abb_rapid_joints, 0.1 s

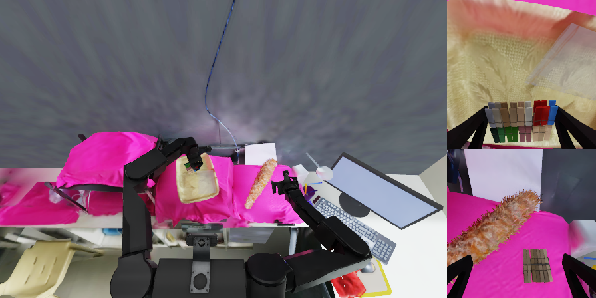R joints -51 70 71 -97 -73 -16 18, 515 -392 306, 83 13 -54, 21 -97 10, 98. L joints 96 -15 -112 52 102 -29 -76, 581 102 361, -2 -1 -100, -89 -45 2, 72. Camera -74 -65 1305, 63 0 -77, 1 -100 1
T_ROB_R: MoveAbsJ [-51.0,69.8,71.0,-97.2,-73.1,-16.0,17.5], vmax, fine, tool0;
T_ROB_R: g_MoveTo 98.4;
T_ROB_L: MoveAbsJ [96.3,-15.2,-112.4,52.1,102.3,-28.9,-76.3], vmax, fine, tool0;
T_ROB_L: g_MoveTo 72.0;

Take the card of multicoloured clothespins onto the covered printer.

T_ROB_R: MoveAbsJ [-54.1,69.5,70.0,-109.5,-68.8,-26.2,22.1], vmax, fine, tool0;
T_ROB_R: g_MoveTo 99.4;
T_ROB_L: MoveAbsJ [100.6,-15.5,-112.7,57.2,107.9,-15.6,-75.1], vmax, fine, tool0;
T_ROB_L: g_MoveTo 57.5;
